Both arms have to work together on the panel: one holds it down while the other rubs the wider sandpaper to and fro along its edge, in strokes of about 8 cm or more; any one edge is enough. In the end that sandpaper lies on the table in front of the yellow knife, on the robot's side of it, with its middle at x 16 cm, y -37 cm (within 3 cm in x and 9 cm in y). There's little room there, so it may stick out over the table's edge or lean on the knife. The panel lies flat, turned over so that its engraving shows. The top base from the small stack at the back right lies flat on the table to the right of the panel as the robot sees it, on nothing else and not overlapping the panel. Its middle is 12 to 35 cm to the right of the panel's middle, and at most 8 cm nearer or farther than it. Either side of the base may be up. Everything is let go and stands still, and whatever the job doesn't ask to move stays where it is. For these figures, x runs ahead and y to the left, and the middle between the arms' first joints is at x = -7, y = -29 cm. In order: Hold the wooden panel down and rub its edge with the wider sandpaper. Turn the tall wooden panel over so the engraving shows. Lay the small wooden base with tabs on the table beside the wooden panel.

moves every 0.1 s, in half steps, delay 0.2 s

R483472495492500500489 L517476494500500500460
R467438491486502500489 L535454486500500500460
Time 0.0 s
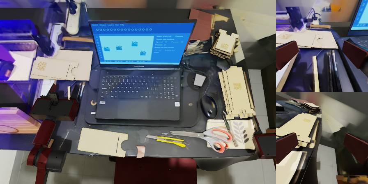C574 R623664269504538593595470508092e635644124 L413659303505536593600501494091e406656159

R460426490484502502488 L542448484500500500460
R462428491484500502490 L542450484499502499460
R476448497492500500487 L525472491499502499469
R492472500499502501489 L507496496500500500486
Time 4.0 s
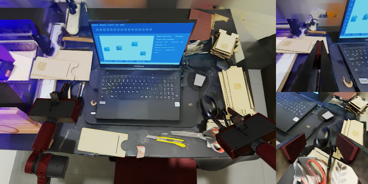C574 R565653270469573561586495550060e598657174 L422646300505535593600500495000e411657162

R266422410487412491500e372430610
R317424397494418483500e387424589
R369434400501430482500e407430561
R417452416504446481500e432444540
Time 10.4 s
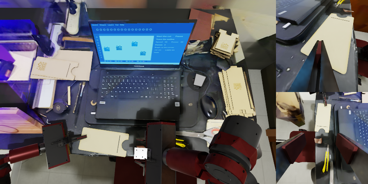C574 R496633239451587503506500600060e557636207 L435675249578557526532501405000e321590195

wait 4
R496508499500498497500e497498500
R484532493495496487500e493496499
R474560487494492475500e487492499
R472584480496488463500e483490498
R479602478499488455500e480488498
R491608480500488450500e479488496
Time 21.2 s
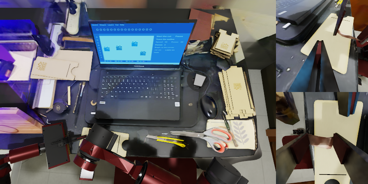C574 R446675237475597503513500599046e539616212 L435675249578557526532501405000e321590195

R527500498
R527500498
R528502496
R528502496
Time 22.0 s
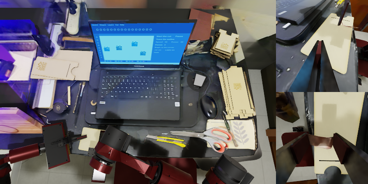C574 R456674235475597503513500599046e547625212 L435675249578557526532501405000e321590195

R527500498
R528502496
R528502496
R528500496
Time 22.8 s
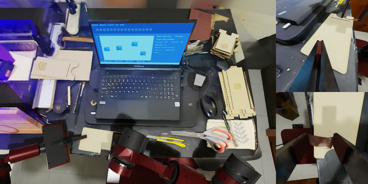C574 R467675234475597503513500599046e556632213 L435675249578557526531501405000e321590195

R501498501
R493498502
R483498501
R475500504
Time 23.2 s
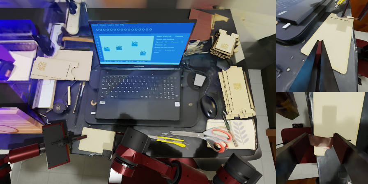C574 R469675234475597503513500599046e557633213 L435675249578557526531501405000e321590195

R472500504
R473500502
R473500502
R472498504
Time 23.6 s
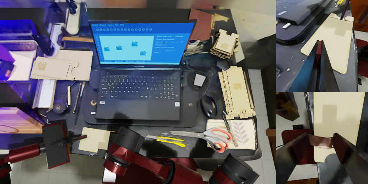C574 R464675234475597503513500599046e553630213 L435675249578557526531501405000e321590195

R472498504
R482500502
R482498502
R477500504
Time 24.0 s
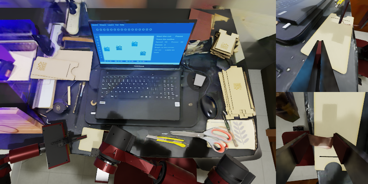C574 R458675235475597503513500599046e548626212 L435675249578557526531501405000e321590195

R473500502
R472500504
R472500504
R472498504
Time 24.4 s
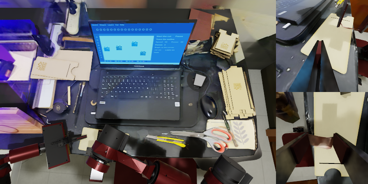C574 R453675236475597503513500599046e544622212 L435675249578557526531501405000e321590195

R472498504
R473500502
R492500500
R510502498
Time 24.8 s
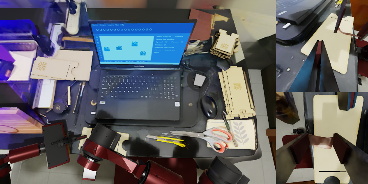C574 R447675237475597503513500599046e540617212 L435675249578557526531501405000e321590195

R521502498
R525502496
R528502496
R530502498
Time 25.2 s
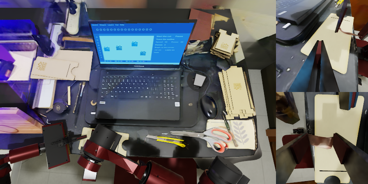C574 R448674236475597503513500599046e540618212 L435675249578557526531501405000e321590195

R527500498
R527502498
R527502498
R527502498
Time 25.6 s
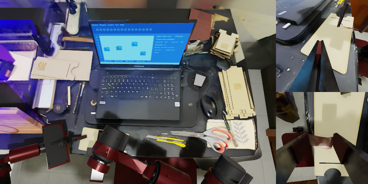C574 R455675236475597503513500599046e546624212 L435675249578557526531501405000e321590195

R528502496
R528502496
R528502496
R528500496
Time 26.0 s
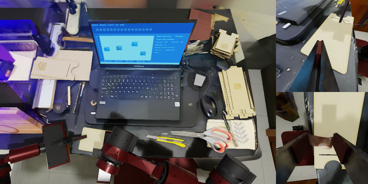C574 R460675235475597503513500599046e550628212 L435675249578557526531501405000e321590195

R530502498
R527502498
R516500498
R511500500
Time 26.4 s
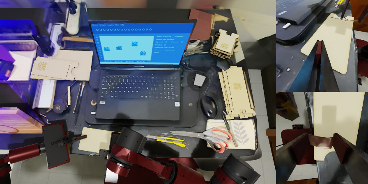C574 R466675234475597503513500599046e555632213 L435675249578557526531501405000e321590195

R510500498
R501498499
R494498500
R483498503
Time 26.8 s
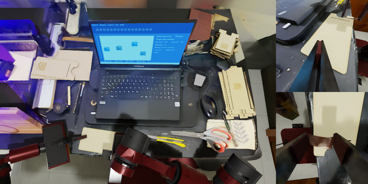C574 R469675234475597503513500599046e557633213 L435675249578557526531501405000e321590195

R475500504
R473500502
R473498502
R472500504
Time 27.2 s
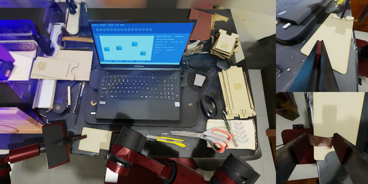C574 R465675234475597503513500599046e554631213 L435675249578557526531501405000e321590195

R472500504
R472498504
R482498502
R482500502
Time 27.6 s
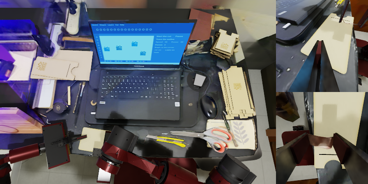C574 R459675235475597503513500599046e549627213 L435675249578557526531501405000e321590195

R477502504
R473500502
R472500504
R472498504
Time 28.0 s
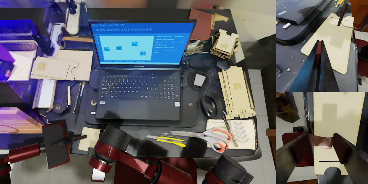C574 R455675236475597503513500599046e546624212 L435675249578557526531501405000e321590195

R472498504
R472500504
R475500504
R492498500
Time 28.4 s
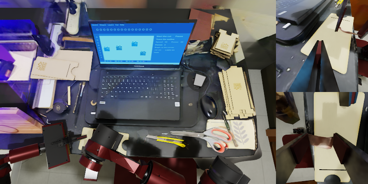C574 R448675237475597503513500599046e541618212 L435675249578557526531501405000e321590195

R510500498
R521502498
R527504498
R528502496
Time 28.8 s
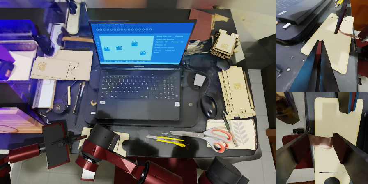C574 R447674237475597503513500599046e539617212 L435675249578557526531501405000e321590195

R528502496
R528502496
R530502498
R527502498
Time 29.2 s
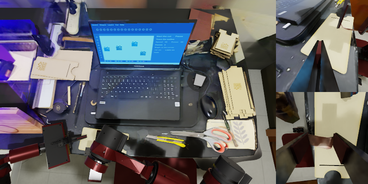C574 R453675236475597503513500599046e545623212 L435675249578557526531501405000e321590195

R525502496
R527502498
R527502498
R528500496
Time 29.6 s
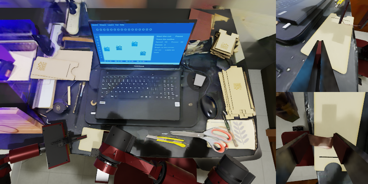C574 R459675235475597503513500599046e549627212 L435675249578557526531501405000e321590195

R528502496
R527502498
R524500498
R521502498
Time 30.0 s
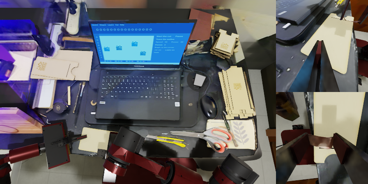C574 R465675234475597503513500599046e554631212 L435675249578557526531501405000e321590195

R514500500
R511498500
R516466498
R521434498
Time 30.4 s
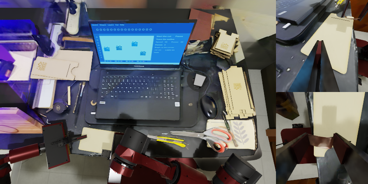C574 R469675234475597503513500599046e557633213 L435675249578557526531501405000e321590195

R511456502
R501490501
hold
hold
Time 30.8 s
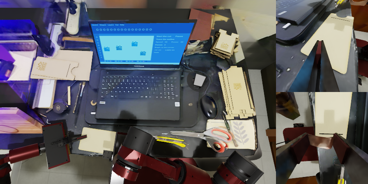C574 R472666234475597503513500599046e557632215 L435675249578557526531501405000e321590195

R499502499
R497506500
R497506500
R497506500
R497506500
R499506501
